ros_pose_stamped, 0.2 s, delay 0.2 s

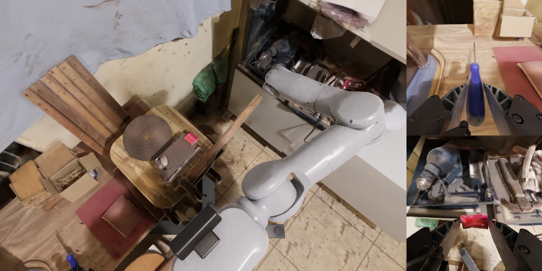R 229 -670 114, 5 -54 -84, -100 -9 0, 47. L 272 434 63, 70 -2 -71, -1 -100 1, 30. Camera 74 -28 1038, 24 -23 -94, -70 -72 0
right_pose: {position: {x: 0.2295, y: -0.6701, z: 0.1142}, orientation: {x: 0.706, y: -0.648, z: 0.210, w: 0.191}}
right_gripper: {position: 0.0467}
left_pose: {position: {x: 0.2721, y: 0.4343, z: 0.0628}, orientation: {x: 0.926, y: -0.005, z: 0.378, w: 0.006}}
left_gripper: {position: 0.0304}

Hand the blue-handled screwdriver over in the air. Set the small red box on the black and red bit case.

right_pose: {position: {x: 0.2269, y: -0.6307, z: 0.2158}, orientation: {x: 0.828, y: -0.462, z: 0.276, w: 0.157}}
right_gripper: {position: 0.0017}
left_pose: {position: {x: 0.2814, y: 0.4136, z: 0.1233}, orientation: {x: 0.923, y: -0.010, z: 0.385, w: 0.003}}
left_gripper: {position: 0.0000}
